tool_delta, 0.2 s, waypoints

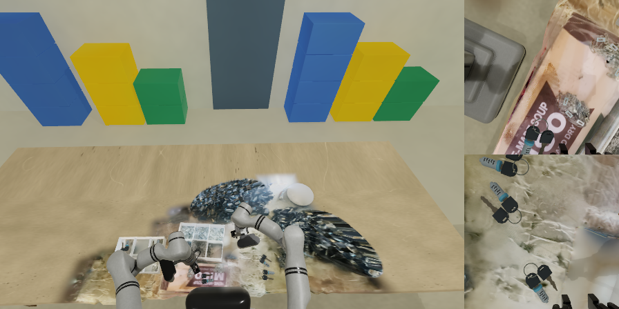R 47 1121 468, 0 99 12, -97 2 -23, 25. L -155 1108 315, 10 99 5, -47 1 88, 25. Camera 1208, 1 73 68, 100 -1 0

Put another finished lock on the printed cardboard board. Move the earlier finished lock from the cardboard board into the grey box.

R483480504499499483500 L484471503501499513501
